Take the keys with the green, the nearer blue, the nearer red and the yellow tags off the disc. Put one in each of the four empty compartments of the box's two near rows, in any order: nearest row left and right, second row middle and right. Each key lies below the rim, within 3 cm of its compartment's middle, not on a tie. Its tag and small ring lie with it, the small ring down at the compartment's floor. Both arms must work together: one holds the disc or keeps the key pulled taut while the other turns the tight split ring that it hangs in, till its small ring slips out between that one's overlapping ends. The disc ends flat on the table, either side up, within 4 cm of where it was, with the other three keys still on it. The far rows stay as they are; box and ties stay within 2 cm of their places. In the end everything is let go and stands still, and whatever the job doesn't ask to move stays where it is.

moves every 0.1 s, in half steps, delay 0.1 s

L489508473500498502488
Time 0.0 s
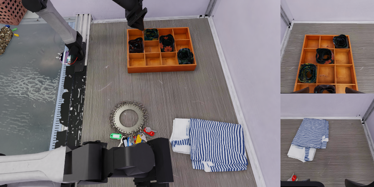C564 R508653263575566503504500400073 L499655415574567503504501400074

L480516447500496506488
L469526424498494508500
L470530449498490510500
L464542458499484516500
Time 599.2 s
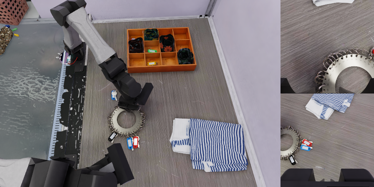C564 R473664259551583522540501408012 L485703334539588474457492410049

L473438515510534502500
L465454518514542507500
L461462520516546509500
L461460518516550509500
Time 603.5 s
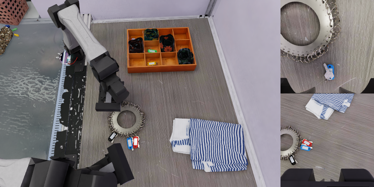C564 R473664259551583522540501408012 L466693351499600502400499502049

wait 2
L496518496500498502493
L494536492500496502493
L490554490502492500500
L486564489502492502500
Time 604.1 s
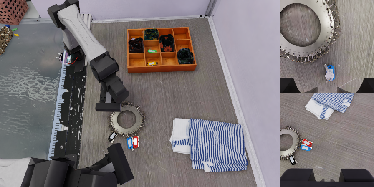C564 R473664259551583522540501408012 L466693350499600501400499502041

L486562493504492504500
L492560496504492504500
L494556498504492504500
L494550500504494504500
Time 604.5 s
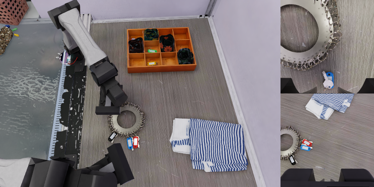C564 R473664259551583522540501408012 L465698349500600500400500501042

L492548502504494504500
L492546504504494504500
L492546506506496504500
L490546506506496504500
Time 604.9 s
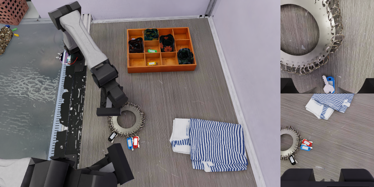C564 R473664259551583522540501408012 L465701348500600500400500500042

L490548506506496504500
L490546506506496504500
L492542506506496506500
L492536506506496504500
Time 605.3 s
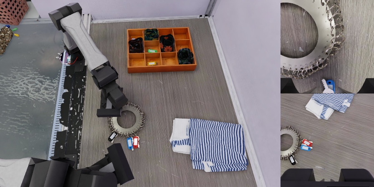C564 R473664259551583522540501408012 L465703348501600499400501500042

L492532508506496504500
L492530510506496506500
L490530510508496506500
L490530510508496506500
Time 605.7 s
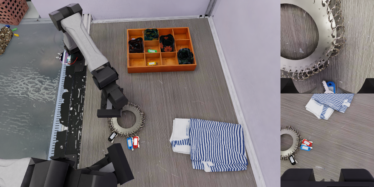C564 R473664259551583522540501408012 L465704348501600499400501500042

L490530510508496506500
L490528510508496506500
L490528510506496506500
L492524508506496504500
L492518508504496504500
L492518506
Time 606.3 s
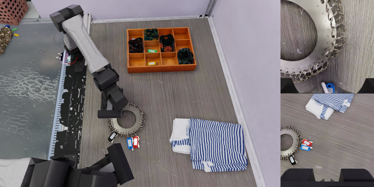C564 R473664259551583522540501408012 L465705348500600501400500499042

L494518506
L494518506
L494518506
L494518506
L494518506
L494516506
L494510504
L498504502
L496504502
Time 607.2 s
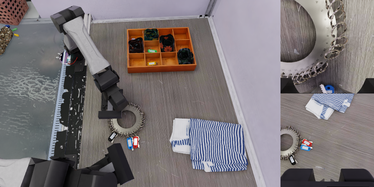C564 R473664259551583522540501408012 L464707349499600502400499498042

L498504502500500500460
L496502502500500500460
L496502504500500502473
L492502504500500504482
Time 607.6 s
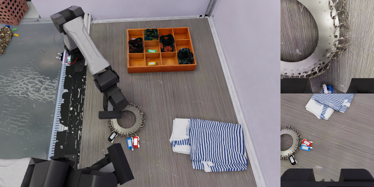C564 R473664259551583522540501408012 L465707349500600502400500498019

L492502504500500504482
L492502504500500504483
L492502504
L492502504
L492502504
L492502502
L492490502
L492478502
L496458508
L499438512
L504440506
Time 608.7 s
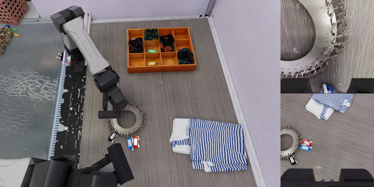C564 R473664259551583522540501408012 L464707350498600504400498498018

L510446496494500496490
L512460493492500494490
L514470493494502494490
L514472493494502494490
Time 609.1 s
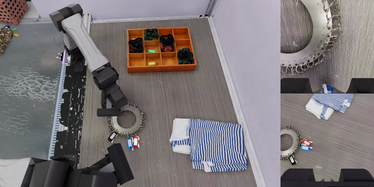C564 R473664259551583522540501408012 L463703351496600505400497498018

L514472493494502494490
L514472493494500494490
L514472491492500494490
L516472491492500494490
L516472491492502494490
L516472491492502494490
L514472491492502494490
L514472491492502494490
L514472491492502494490
L514472491492502494490
L514472491492502494490
L514474491494502494490
L512480491494502496490
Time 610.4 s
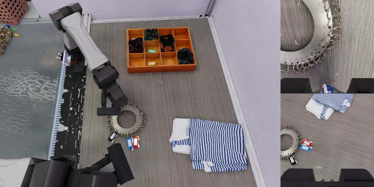C564 R473664259551583522540501408012 L463701351497600504400497498018

L506492496
hold
hold
hold
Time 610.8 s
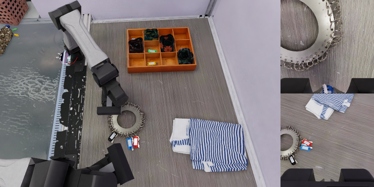C564 R473664259551583522540501408012 L464700350498600502400498498018

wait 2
L507484516500484500490
L515468531498466498490
L522452541496452498490
L524444543496446498490
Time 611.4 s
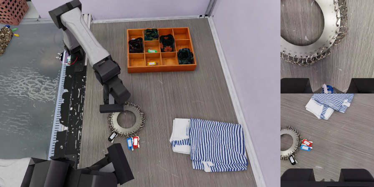C564 R473664259551583522540501408012 L466697353498600501400499491018

L522448541496444498490
L518456541496444500490
L518470547498442500490
L520478549498442500490
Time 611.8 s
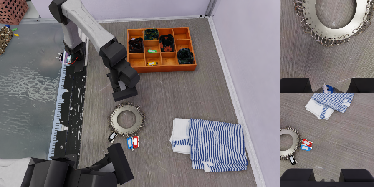C564 R473664259551583522540501408012 L471689361501600498407500464018

L524484547496442498490
L528486545496442496490
L528488545496444496490
L528490545496444496490
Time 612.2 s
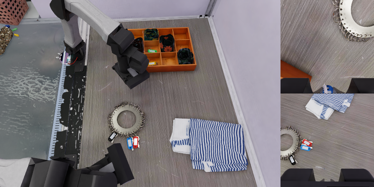C564 R473664259551583522540501408012 L476686369503600497421500439018

L530490545496444496490
L532490546496442496490
L534490546496442494490
L536488544496444494490
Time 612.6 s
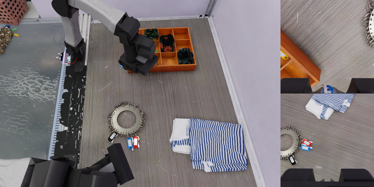C564 R473664259551583522540501408012 L481685378505600497441500419018

L538484544496444492490
L540482542496444492490
L540492542498444492490
L540500542498446492490
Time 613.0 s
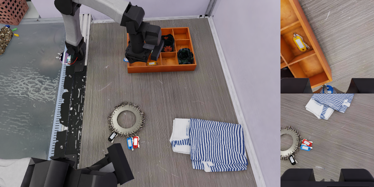C564 R473664259551583522540501408012 L486683386508600496465499406018

L538510542500446492490
L544516544500446492490
L538530534502458492490
L533544524504468494490
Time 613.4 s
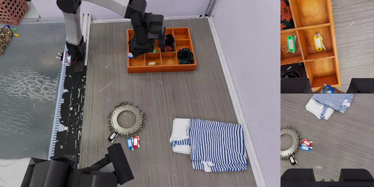C564 R473664259551583522540501408012 L491682393512599497490498400018

L522558509504480498490
L512570503504488502490
L508576500504492502490
L508578502504494502490
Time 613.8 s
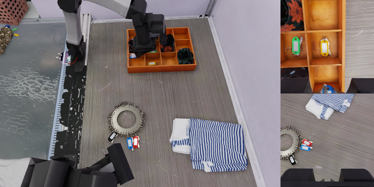C564 R473664259551583522540501408012 L493686395515599498498498400018

L510560502504494502490
L512556503504494500490
L512552503504494500490
L506552502504494502490
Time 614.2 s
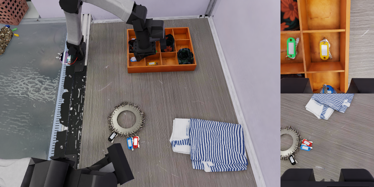C564 R473664259551583522540501408012 L493693395515599498499498400018

L502550504504494502490
L502548504504494502490
L502546504504494504490
L504544504504494504490
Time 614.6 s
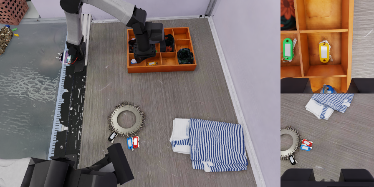C564 R473664259551583522540501408012 L493697395516599498499498400018

L502544504504494504490
L500546504504496504490
L498542504504496504490
L498536504506496504490
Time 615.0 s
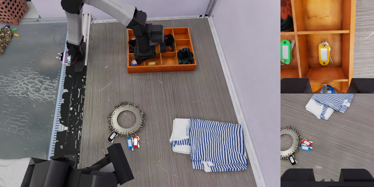C564 R473664259551583522540501408012 L494700395516599498499498400018

L498530504506496504490
L498528504506496504490
L496528504504496506490
L496528504504496506490
L496528504504496506490
L496528504504496506490
L496528504504496506490
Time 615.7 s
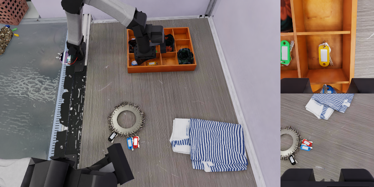C564 R473664259551583522540501408012 L494700395517599498499498400018

L496524504504496504490
L496516504
L500506502
hold
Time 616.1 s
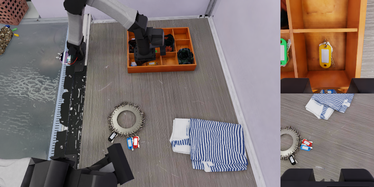C564 R473664259551583522540501408012 L493704395514599500501499400018

hold
hold
hold
hold
hold
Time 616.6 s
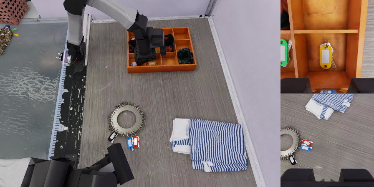C564 R473664259551583522540501408012 L494704395515599500501500400018

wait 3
L498504500500500500514
L498506500500500500511
L498506500500500500510
hold
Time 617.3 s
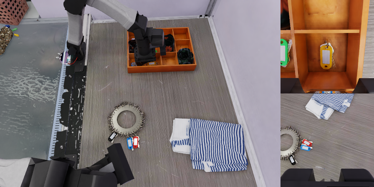C564 R473664259551583522540500408012 L494704395515599500501500400029

L500474500
L498446500
L496418498
L500396498
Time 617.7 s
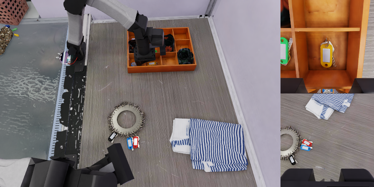C564 R473664259551583522540500408012 L493703395513599501501500400027

L496386500
L490384502
L467392514
L449402530500500500500
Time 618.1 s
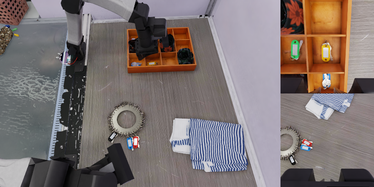C564 R473664259551583522540500408012 L495689395516599500502500400027

L428412545502500498500
L421416556
L415424560500504496500
L413432560502506498500
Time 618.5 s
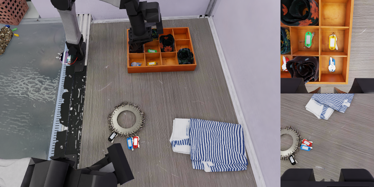C564 R473664259551583522540500408012 L488676401519598501504500400027

L411438558500508498500
L413440556500508498500
L434458535500508500500
L457476514498510502500
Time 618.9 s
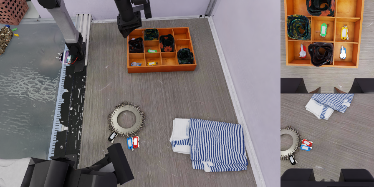C564 R473664259551583522540500408012 L477667411523597503506502400027

L474492497496510504500
L482496495496510504500
L484496493496508504500
L486494493496508502500
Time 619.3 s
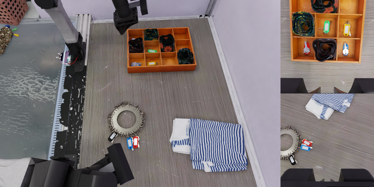C564 R473664259551583522540500408012 L475665413522597503505502400027

L486494493496506502500
L488494493496506502500
L488494491496506502500
L488494491496506502500
L488494493496506502500
L488494493496506502500
L488494493496506502500
L488494491496506502500
L488494493496506502500
L488494493496506502500
L490494494496506502500
L490494492496506500500
L490494492496506500500
L490494494496506500500
L490494494496506500500
L490494494496506500500
L490494492496506500500
L490494494496506500500
L490494494496506500500
L490494494496506500500
L490494492496506500500
L490494492496506500500
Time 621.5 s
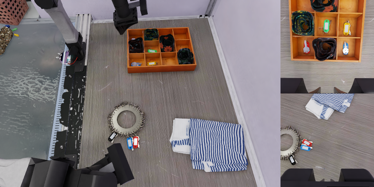C564 R473664259551583522540500408012 L474665413522598503504502400027

L490494494498506500500
L490494496
L490494496
L490494498
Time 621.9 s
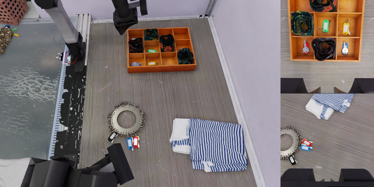C564 R473664259551583522540500408012 L474665413522598502504501400027

L490494498
L490494498
L490494496
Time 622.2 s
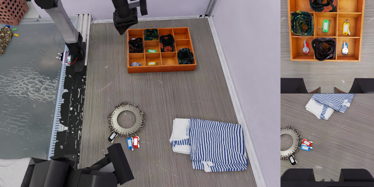C564 R473664259551583522540500408012 L474665413522598502504501400027

done
